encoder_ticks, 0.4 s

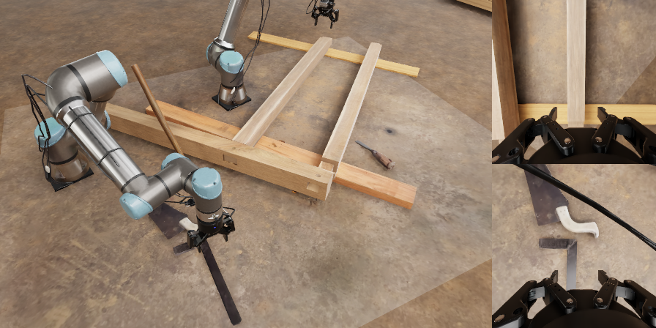R joints 99 -50 74 -113 -91 21, 698 -189 71, -1 -1 -100, 22 98 -1, 88. L joints 169 -66 79 -105 -90 -35, -10 1099 204, 0 2 -100, -91 -41 -1, 87. Camera 1220 -475 1023, -55 45 -71, 63 78 0
3171,1476,2894,760,1015,2290,88,3975,1301,2951,854,1023,1655,87

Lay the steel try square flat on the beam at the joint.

3155,1488,2895,750,1015,2279,88,3974,1302,2952,852,1024,1654,88
